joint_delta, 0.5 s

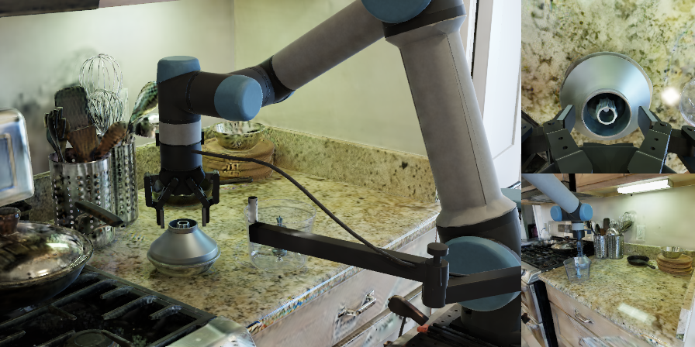R joints -172 -70 103 -123 -90 49, 550 209 92, 0 0 -100, -66 -75 0, 68. Camera -476 1146 620, 63 -71 -30, -75 -66 0

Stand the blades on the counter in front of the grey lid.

R500487487526500500501
